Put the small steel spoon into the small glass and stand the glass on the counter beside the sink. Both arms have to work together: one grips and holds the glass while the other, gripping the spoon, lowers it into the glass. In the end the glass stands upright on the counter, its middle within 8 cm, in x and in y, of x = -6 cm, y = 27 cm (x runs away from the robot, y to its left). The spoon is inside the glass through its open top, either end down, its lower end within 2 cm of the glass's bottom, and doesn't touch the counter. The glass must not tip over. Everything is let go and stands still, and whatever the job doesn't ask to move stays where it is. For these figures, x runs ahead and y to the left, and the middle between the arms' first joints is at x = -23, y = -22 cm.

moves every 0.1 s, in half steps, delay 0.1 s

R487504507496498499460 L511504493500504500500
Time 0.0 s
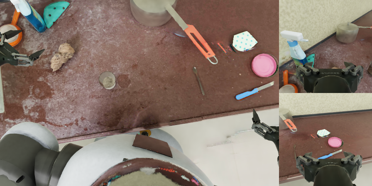C580 R606713277503558581600500496102e557669140 L415706335553555564577501436102e399680202

R475508516491496498460 L523510486500506500500
R450512532485490497460e567498505 L541520472500510498500
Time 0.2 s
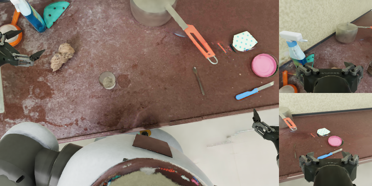C580 R604714278503561579600499497072e560669140 L417707334554555563575501434102e400680201

R435518540479488497460e675426494 L555524463500514498500e497472468
R418522546476482495469 L565530454500518498500e493466463
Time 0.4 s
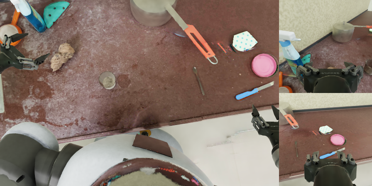C580 R601715281503565576600498498054e569666141 L421708332557555561573500432102e401679200

R405540534468478493483e797352595 L574536446500520500500
R403546535466476494495e764382662 L576536445500520498500
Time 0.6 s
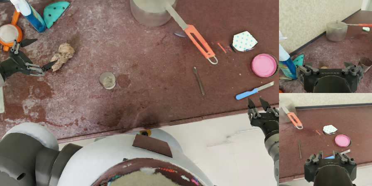C580 R594718286501571571600497502033e594654145 L428712327561555557568500427102e400676196

R406546536468476493500e706426705 L575536443500522498500
R421540541471476492500 L571538444501522498500e494472475
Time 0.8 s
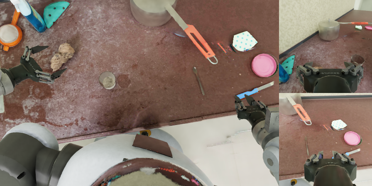C580 R581724290496581559599497511030e622644166 L437717320567554551561500421102e402674192

R428542544472478494500e592484709 L571538442501520496500e490466476
R430550551468478493500e574482737 L570540440499520496500
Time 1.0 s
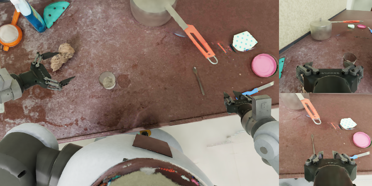C580 R574726293492583555599499517030e630643180 L445721314571553547555500416102e402672190

R429562558461476491500e563466777 L569540443501520496500
R435572564460474487500e545458791 L560536449501516496500
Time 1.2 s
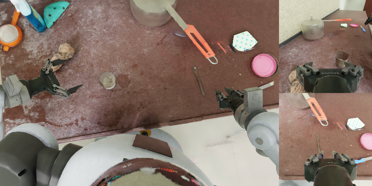C580 R567728296487585551598503519030e633646191 L452724308575551542548500412102e402670188

R442578569461472482500e528450797 L549532454499514496500e488480493
R467570563468476479500e516438761 L535522467500510498500e479478497
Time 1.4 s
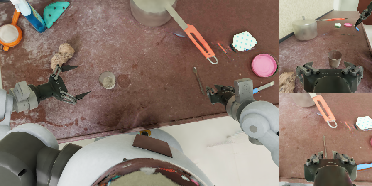C580 R559733299482588544597508523030e635647205 L457728303578550538544500410102e402669187

R495558559478482474500e505432716 L523518476500508500500
R520536543488488476500e500440640 L511510487
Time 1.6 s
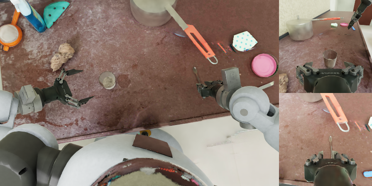C580 R555739303484592535596506528030e636644222 L460729301579550536541500409102e400668187

R524510525499494486500e498466554 L503504495
R509502502
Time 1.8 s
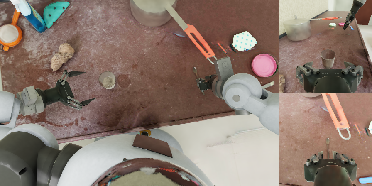C580 R558740306489593534595500531030e636640231 L460730300579550535541500409102e400668187

R500502500
hold
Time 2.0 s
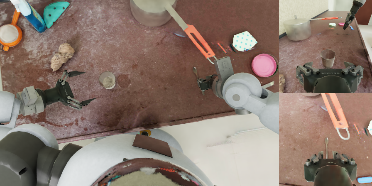C580 R558740306489593534595500531030e636640231 L460730300579550535541500409102e400668187

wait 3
R496518511 L519514510
R493536522 L539530518
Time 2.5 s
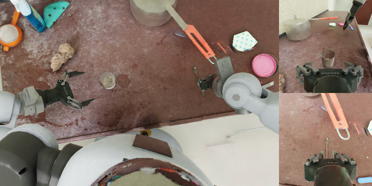C580 R558741308489593535595500531030e636641233 L461731300579551535541500409102e401669188

R493540516 L546530522
R496532509e492486537 L537526518e495518522
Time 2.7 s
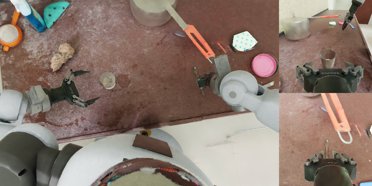C580 R557745310489593535595500531030e635641236 L466735303579551535540500408102e401671190

R497524505e496476536 L530520516e490512519
R503516505 L525518511
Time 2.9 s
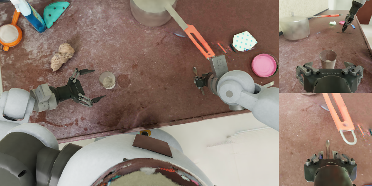C580 R557747310489593534595500531030e634641238 L468737304579550535541500409102e401672191

R501512504 L521512510
R501510504e497482521 L514510509500500498482
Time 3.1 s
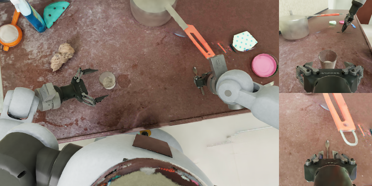C580 R557749311489593534595500531030e634639241 L471739305579550535540500408102e401674193

R498508500e496474526 L512508509500500498482
R502504501 L510508508500498500487e492502510
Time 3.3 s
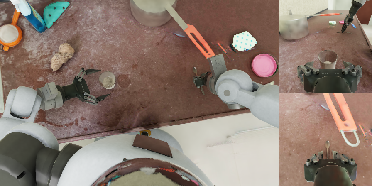C580 R557750311489593534595500531030e633638243 L473740305579550535540499408088e401675194

R500504500 L510506506e490498509
R500506500 L509506502
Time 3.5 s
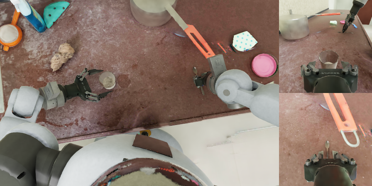C580 R557750311489593534595500531030e633637244 L473740306579550535541500409085e400675194

R500506500e497478521 L509506504
R500506500e495472524 L508506506
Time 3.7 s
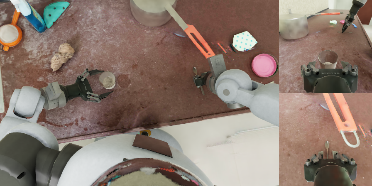C580 R557750311489593534595500531030e633636244 L474741306579550535541500409085e400675195

R502502501500498498469 L505502505500500500464
R501502498500500500469 L503500503500500500464
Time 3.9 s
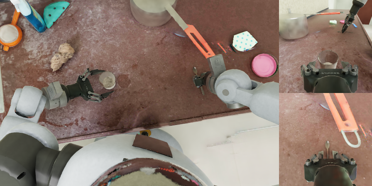C580 R557751312489593534595500531019e632634247 L475741306579550535541499409075e400675195

R500502498498500500481 L501498504500500500474
Re497490507 L501500504500500500489
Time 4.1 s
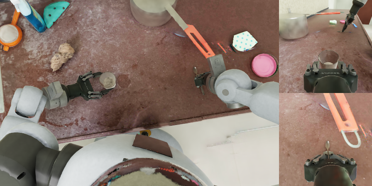C580 R557751312489593534595500531003e632633247 L475741306579550535541499409061e400675195

Re499490506 L501500504500500500489
L500498502500500500489
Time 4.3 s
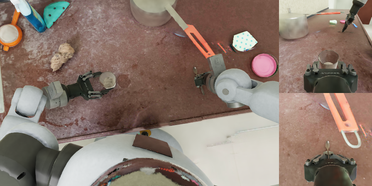C580 R557751312489593534595500531003e632633248 L475741307579550535541499409061e400675195

hold
hold
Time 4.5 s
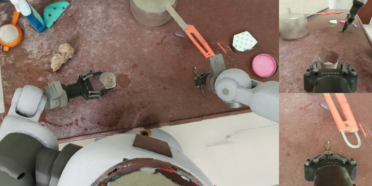C580 R557751312489593534595500531003e632632248 L475741307579550535541499409061e400676196

R500484490 L500494502
R498468482 L500486502
R480440478508492508497 L502478510
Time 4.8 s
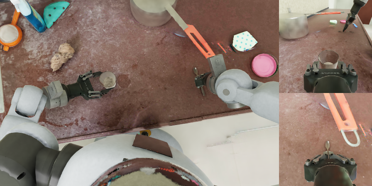C580 R557749310489594533595500531003e633631246 L475741307579551535541499409061e400675196

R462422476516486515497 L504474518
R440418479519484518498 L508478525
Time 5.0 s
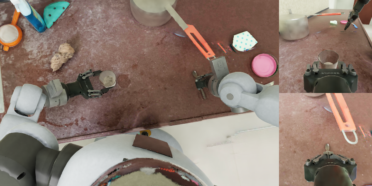C580 R554743308484592537594502535001e635629242 L475739308579551535541499409061e399676196

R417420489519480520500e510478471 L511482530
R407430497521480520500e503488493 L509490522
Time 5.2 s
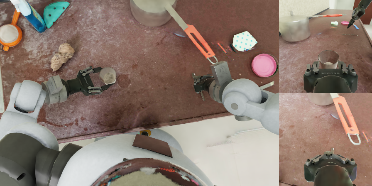C580 R545732307473586542590507543000e637627237 L476737312579551535541499409061e399677199

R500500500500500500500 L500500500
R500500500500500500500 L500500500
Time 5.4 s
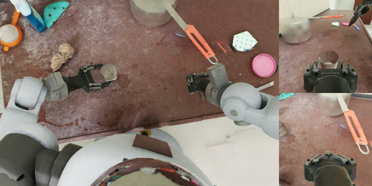C580 R542730306470585543589509544000e637626237 L476737312579550535541500409061e399678200

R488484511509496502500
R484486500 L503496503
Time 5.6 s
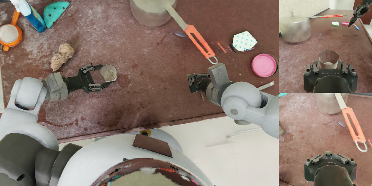C580 R540729307469584545588508546000e637626237 L476737313579551535541499409061e399678200

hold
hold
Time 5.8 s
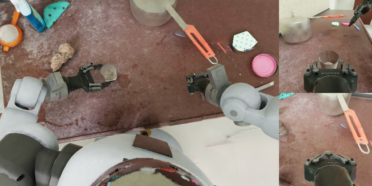C580 R540729307469584545588508546000e637626237 L476737313579551535541499409061e399678200

R512504497495502497530
R523508495488506493530
R545520491480510486523
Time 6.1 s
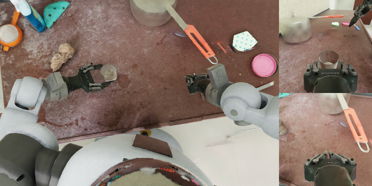C580 R543730306472586542590508544023e637625238 L476737313579551535541499409061e399678200

R556528493475510481507
R558536493473512480500e482474554
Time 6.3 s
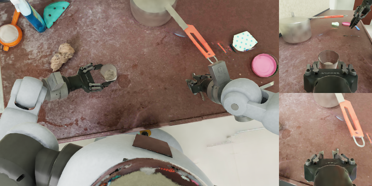C580 R547733304477591536591507540029e636624239 L476737313579551535541499409061e399678200

R555538497475512479500e474472566
R544534496482508484500
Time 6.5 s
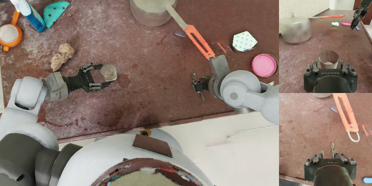C580 R554737302487596525594503534029e634622246 L476737313579551535541499409061e399678200

R529526499491504490500
R514516499495502495500e490484521
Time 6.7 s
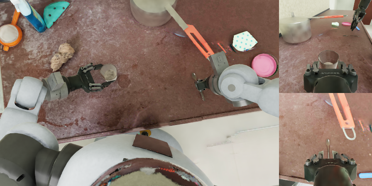C580 R557740303492597522595501533029e632621249 L476737313579551535541499409061e399678200

R503508497e493484516
R503500503
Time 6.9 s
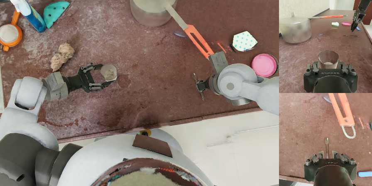C580 R557741302492597521595501532029e632620251 L476737313579551535541499409061e399678200

hold
hold
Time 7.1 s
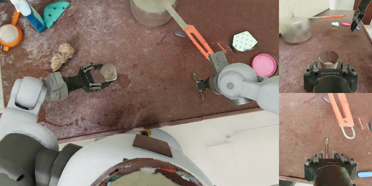C580 R558741302492597521595501532029e632619251 L476737313579551535541499409061e399678200

R499516504500498500500
R496528509500496500500
R495532505
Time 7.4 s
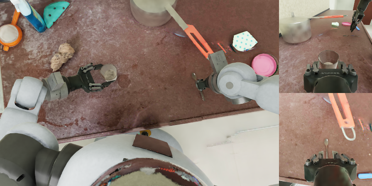C580 R557743303492597521594501534029e631620253 L476737313579551535541499409061e399678200

R497526505500498500500e481486533
R497522505e480478536
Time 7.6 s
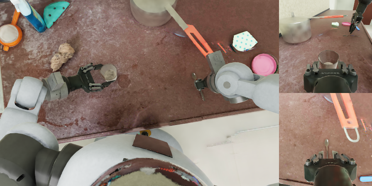C580 R556745304491597521594501534029e630621254 L476737313579551535541499409061e399678200

R504516507500496498500
R501514504
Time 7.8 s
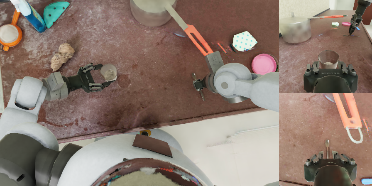C580 R556748305491597521594501535029e628619258 L476737313579551535541499409061e399678200

R501512504
R500510500e487484522
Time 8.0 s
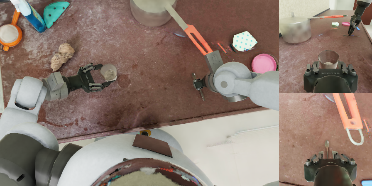C580 R556749305491597521593501536029e627618259 L476737313579551535541499409061e399678200

R500510500e483480524
R503510503
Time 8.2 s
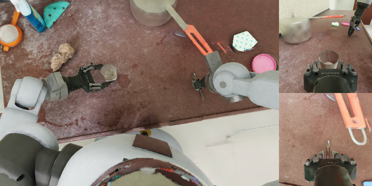C580 R556750305491597521593501536029e626617261 L476737313579551535541499409061e399678200

R500508502
R500506500500500500470
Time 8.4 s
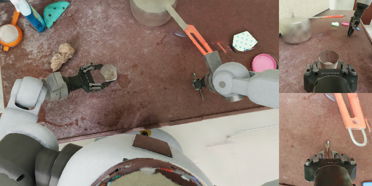C580 R556750306491597521593501536029e625617262 L476737313579551535541499409061e399678200

R500504498500500500470
R500502498500500500482e491488512
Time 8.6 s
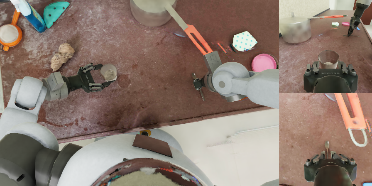C580 R556751305491597521593501536003e625616263 L476737313579551535541499409061e399678200

Re491488512
hold
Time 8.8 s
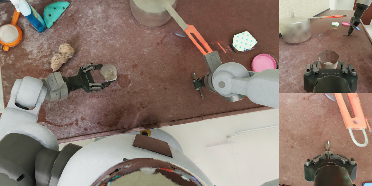C580 R556751306491597521593501535003e624616263 L476737313579551535541499409061e399678200

hold
hold
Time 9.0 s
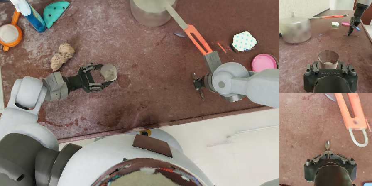C580 R556751306491597521593501536003e624615263 L476737313579551535541499409061e399678200

R499482494
R495462489502498500497
R469432491511490510497
